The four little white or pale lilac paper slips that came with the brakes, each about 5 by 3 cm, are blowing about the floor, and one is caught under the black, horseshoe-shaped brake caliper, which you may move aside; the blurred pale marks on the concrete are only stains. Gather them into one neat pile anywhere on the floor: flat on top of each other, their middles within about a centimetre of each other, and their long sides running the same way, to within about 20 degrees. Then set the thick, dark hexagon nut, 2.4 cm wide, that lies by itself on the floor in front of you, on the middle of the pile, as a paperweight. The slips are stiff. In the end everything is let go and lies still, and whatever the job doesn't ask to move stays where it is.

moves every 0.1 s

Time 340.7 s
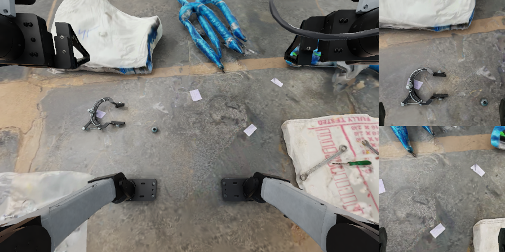C573 R563562306500587549600500500098 L436561305499586550600503497098

R502500502500499499460 L498500500500500500460
R503500503500498499460 L496501500500500500460
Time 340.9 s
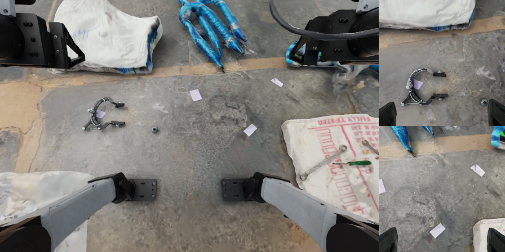C573 R563562306500587549600500500069 L436561305499586550600503497069

R510508511497493496477 L487511500498501501468
R515516519495488494500 L479521501497501501487
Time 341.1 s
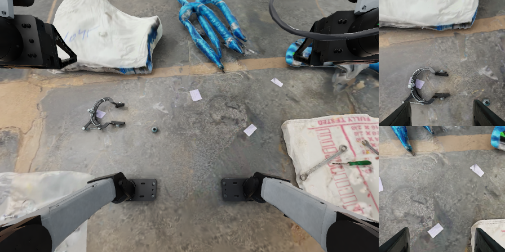C573 R565564307500589547600498503057 L433563304498587549600503499050

R522535527491483493500 L472542501496502503493
R524547530489479492500 L471555503497504504500
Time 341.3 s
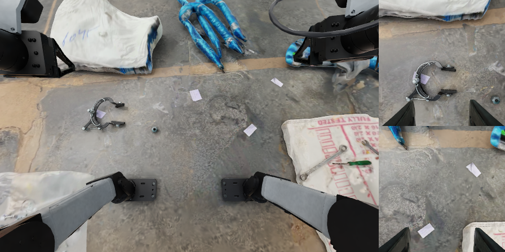C573 R569570311501591541599495510056 L428572303497590544600504500047

R524562530486476493500 L470564504498505506500
R523572530484475494500 L468563508501505508500
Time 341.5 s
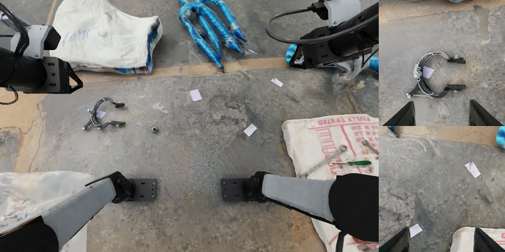C573 R573580316499595532598494521056 L423585302496593538600504499047

R524577530484474494500 L466557511501505509500
R525577530485473494500 L464552513500505509500
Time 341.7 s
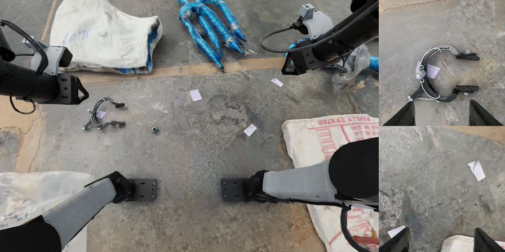C573 R576594321497597522594495533056 L419596302495593535600507498047

R527573530488473494500 L462545514496504507500
R528570529490473495500 L462545512490504504500
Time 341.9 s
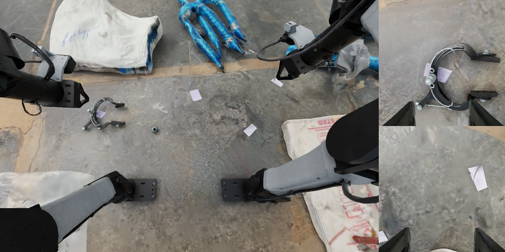C573 R580607326497599515589496545056 L414604303493595532600509497047

R528562529493474495500 L470540508488504502500
R528555530495474495500 L478534504488504501500
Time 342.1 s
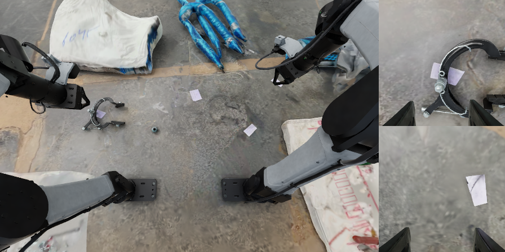C573 R584619330497600509583498555056 L409613304494597524600508495047

R526542530497476495500 L487521503492503501500
R523535527498478496500 L492513503494502501500
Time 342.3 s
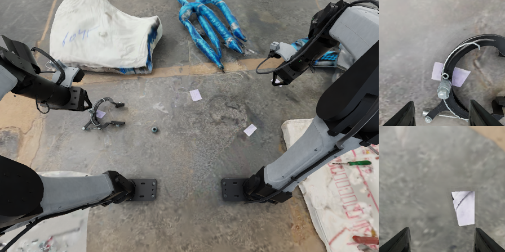C573 R588626335498600507577497564056 L408617304494598518600507493047

R516527516496484497500 L494507503496501501500
R509522507495489499500 L496504503497501501500
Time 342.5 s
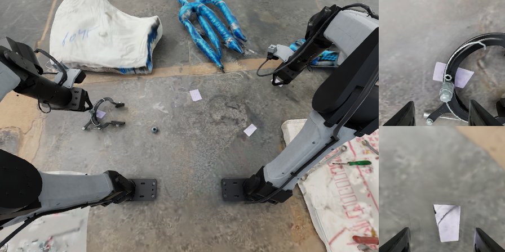C573 R591631338499600506572496570056 L407619304494598516599507493047

R504516500495494500500 L497501503
R501511498495496501500 L498499502
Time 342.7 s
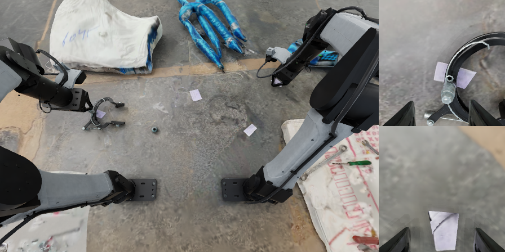C573 R591633339500600505570497572056 L407620304494599515599508493047

R501508497496498501500 L498498502
R500507497496498501500 L498498502
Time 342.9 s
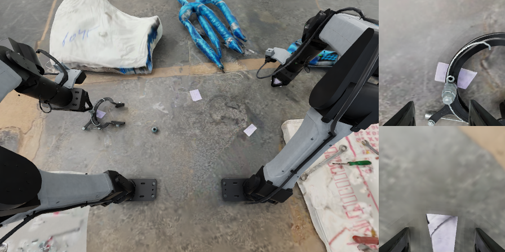C573 R592634339500600504569497572056 L407620304493599515599508493047

R500507496496499501500 L499498502
R499507496495499501500 L499498502
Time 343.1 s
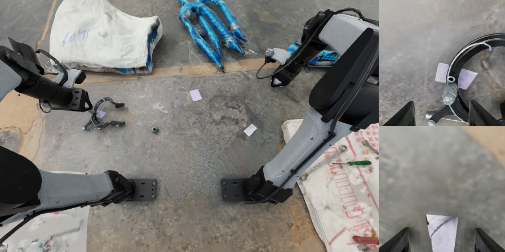C573 R592635339500600504569497572056 L407620304493599516599508493047

R499506496496499501500 L500498501
R499505496496499501500
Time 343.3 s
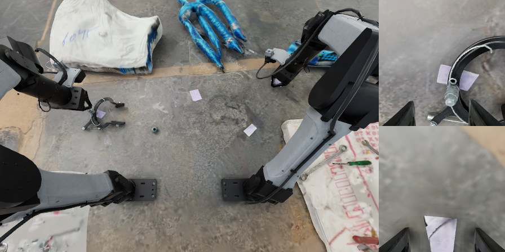C573 R592635339500600504569497572056 L406619305493598516599508492047

R499504495496499502500
R499504495496499502500
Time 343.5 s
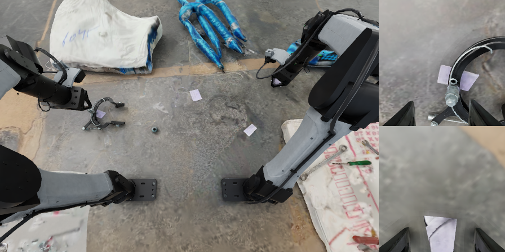C573 R592635339500600504569497572056 L406619305493598516599509492047

R498504495496499502500
R498504495496499502500
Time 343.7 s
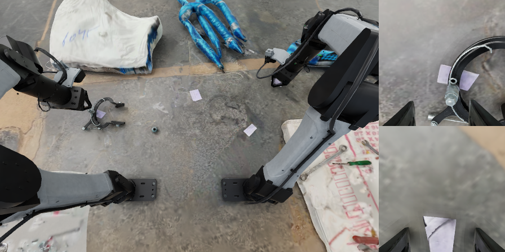C573 R592635339500600503569498573056 L406619305493598516599508492047

R498504495497500501500
R498504495
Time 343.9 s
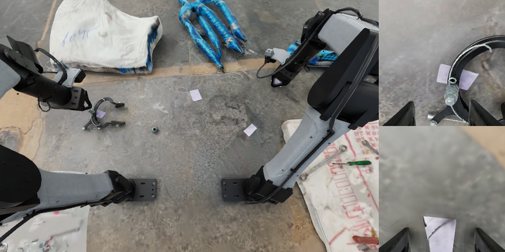C573 R592635339500600502569499573056 L406619305493598516599508492047

R498504495
R498504495
R498503495
R498504495
R498504495
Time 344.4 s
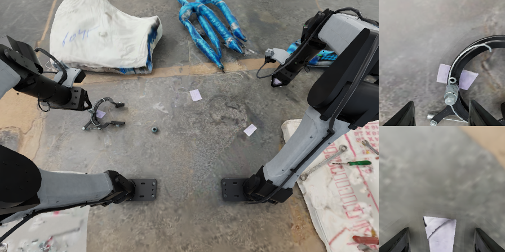C573 R592635339500600502569499573056 L406619305493599516599508492047

R498504495498500501483 L500504500498500499500
R498504495498500501483 L500508500497501498500
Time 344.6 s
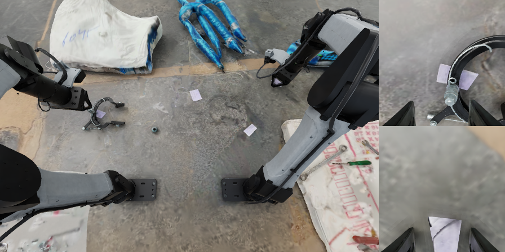C573 R591635338498600501569501573044 L406620305494599515599508492047

R500504498499500500476 L501516498494501496500
R502502500500500499484 L503522496493502495500
